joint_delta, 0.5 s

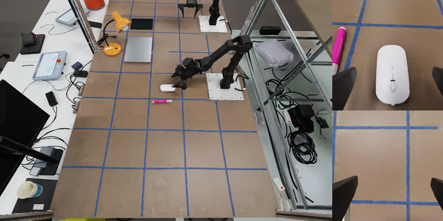R joints 30 95 91 -75 -19 -57, 262 -155 216, -1 37 -93, 100 -2 -2, 83. L joints 3 88 33 15 0 0, 385 393 87, 77 4 -64, 5 -100 0, 85. Camera 447 1143 1029, -1 -48 -88, -100 -1 2

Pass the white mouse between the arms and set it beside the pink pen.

R500500500500500500502 L501465508459500501501
